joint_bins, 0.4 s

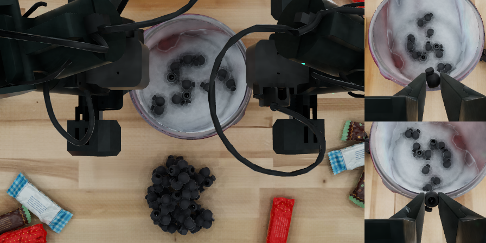R joints -14 88 58 -30 -7 -12, 67 -102 110, -1 50 -86, 100 1 0, 13. L joints 12 97 68 -31 6 10, 66 57 122, 0 -52 -86, -100 0 0, 14. Camera 2 -1 713, 2 -1 -100, 0 -100 1

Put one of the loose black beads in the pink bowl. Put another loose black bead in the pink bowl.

131 141 137 132 129 131 0 127 139 131 136 127 127 0
